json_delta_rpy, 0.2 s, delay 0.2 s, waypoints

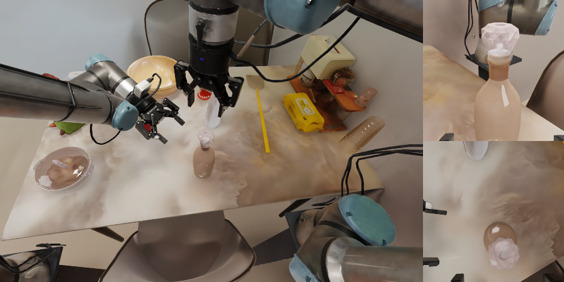R 274 -81 332, 0 0 -100, -52 -86 0, 72. L 341 -1 155, -58 -68 -44, -76 64 0, 87. Camera -50 -18 661, 56 -15 -81, -16 -98 8

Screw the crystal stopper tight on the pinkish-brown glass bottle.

{"done": true}
